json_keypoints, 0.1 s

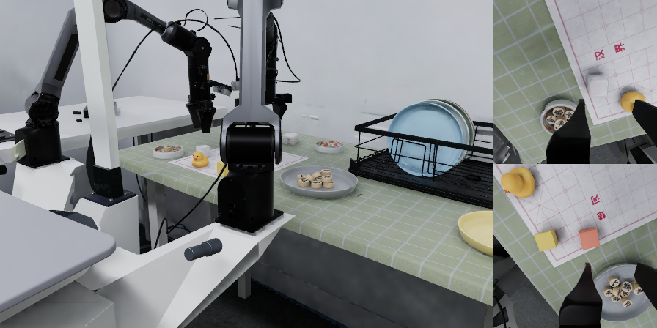R 353 -102 124, 7 3 -100, 81 -58 4, 59. L 379 128 93, 2 -1 -100, -49 -87 0, 61. Camera -567 -676 372, 79 54 -30, 57 -82 0
{"right": {"points": [344.5, -106.1, 243.3, 321.4, -79.1, 122.2, 385.4, -124.8, 125.3]}, "left": {"points": [377.5, 129.2, 213.3, 359.4, 92.9, 93.4, 399.4, 163.1, 93.3]}}

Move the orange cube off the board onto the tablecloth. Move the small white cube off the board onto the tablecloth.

{"right": {"points": [353.8, -85.0, 220.2, 323.0, -63.3, 99.9, 388.8, -104.5, 100.7]}, "left": {"points": [380.0, 124.3, 198.2, 358.2, 90.3, 78.4, 398.8, 158.8, 78.0]}}
